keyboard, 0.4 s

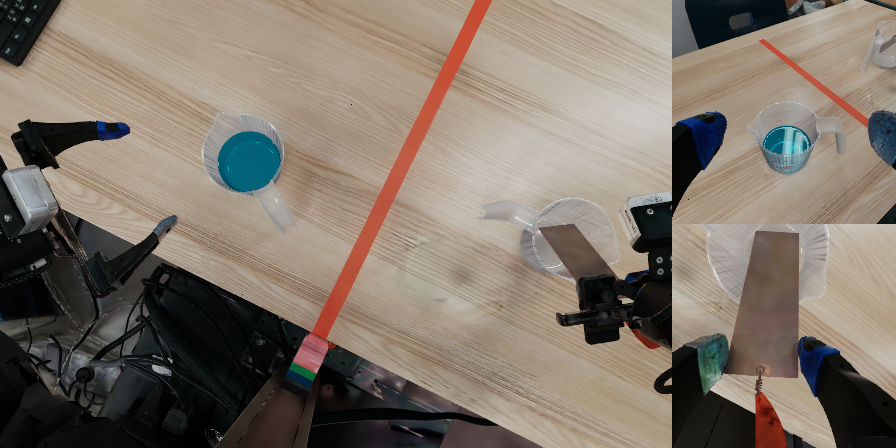R 276 610 3, -4 98 21, 99 1 15, 43. L -176 551 106, 85 23 48, 49 3 -87, 92. Camera 752, 0 99 11, 100 0 0

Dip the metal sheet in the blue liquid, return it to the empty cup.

R> a1 f10 w3 k1 x43
